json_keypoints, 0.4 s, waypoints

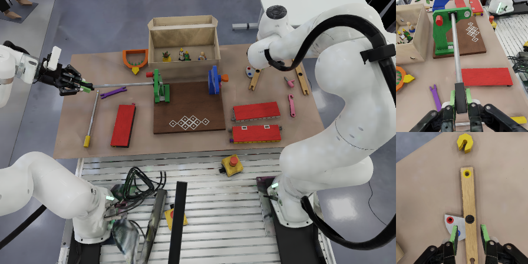R 557 -354 60, 18 -8 -98, -42 -91 0, 43. L 397 387 176, -2 -77 -64, -100 2 0, 17. Camera -193 -21 939, 43 -2 -90, -7 -100 -1
{"right": {"points": [535.5, -344.1, 177.3, 570.2, -325.2, 59.7, 543.8, -382.6, 59.6]}, "left": {"points": [398.8, 478.6, 253.1, 378.1, 386.9, 176.3, 415.0, 386.1, 176.2]}}

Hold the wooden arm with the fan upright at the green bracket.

{"right": {"points": [439.2, -301.7, 172.4, 500.8, -295.2, 64.8, 474.4, -353.0, 65.0]}, "left": {"points": [398.7, 478.5, 253.2, 386.6, 386.6, 176.3, 406.8, 386.2, 176.3]}}
